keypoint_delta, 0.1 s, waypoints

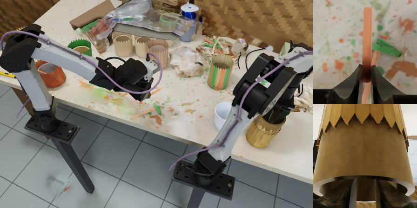R 403 719 494, -8 98 -16, 91 0 -42, 19. L -36 754 643, 59 64 50, 65 -1 -76, 9. Camera 852, 0 79 62, 100 0 0

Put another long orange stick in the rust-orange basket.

R489473492519503509510500513 L479473508485506509495505495
